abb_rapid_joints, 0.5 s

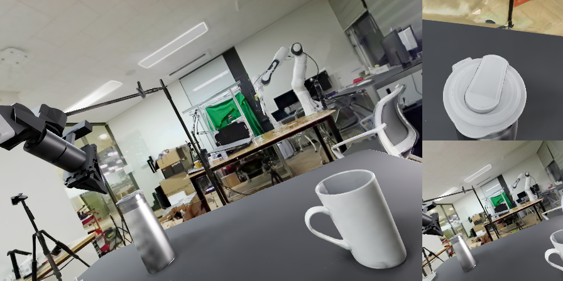R joints 16 120 138 -57 0 0, 510 143 285, 75 21 -63, 27 -96 0, 0. Camera 105 -343 274, 94 35 0, 32 -84 -45
MoveAbsJ [15.7,120.1,137.9,-56.6,-0.1,0.0], vmax, fine, tool0;
g_MoveTo 0.0;

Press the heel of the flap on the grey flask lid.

MoveAbsJ [15.8,125.3,137.0,-40.9,-2.3,-0.2], vmax, fine, tool0;
